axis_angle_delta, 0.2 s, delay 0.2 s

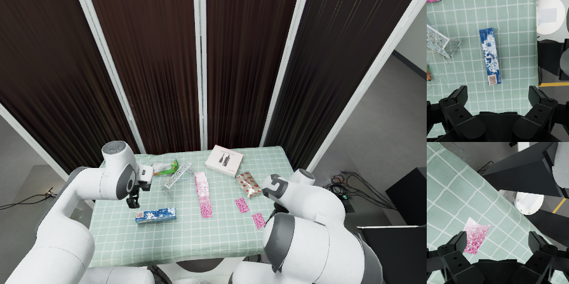R 287 -342 117, -25 29 -93, -68 63 38, 85. L 325 250 302, 0 1 -100, -100 1 0, 85. Camera -88 -53 1136, 65 -1 -76, 0 -100 1

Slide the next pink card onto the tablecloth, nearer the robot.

right position: -0.6 -0.6 -0.2; rotation: -0.31 0.95 0.05 2.0; gripper: 8.5
